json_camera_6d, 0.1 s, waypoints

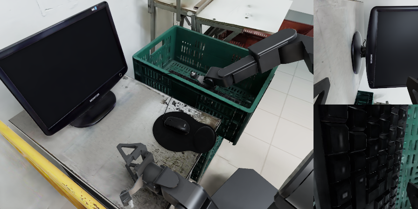R 263 -71 1063, 7 34 94, 54 -80 25, 98. L -96 159 614, -80 -32 51, -14 -73 -67, 99. Camera 677, 0 -67 -75
{"right": {"position": [0.263, -0.071, 1.063], "rotation": [-0.837, -0.490, 0.243, 0.542, -0.804, 0.247], "gripper": 0.098}, "left": {"position": [-0.096, 0.159, 0.614], "rotation": [-0.591, 0.602, -0.537, -0.136, -0.730, -0.670], "gripper": 0.099}}

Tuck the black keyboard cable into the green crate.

{"right": {"position": [0.261, -0.044, 1.077], "rotation": [-0.826, -0.461, 0.323, 0.540, -0.812, 0.221], "gripper": 0.100}, "left": {"position": [-0.096, 0.159, 0.615], "rotation": [-0.590, 0.605, -0.534, -0.138, -0.728, -0.672], "gripper": 0.100}}
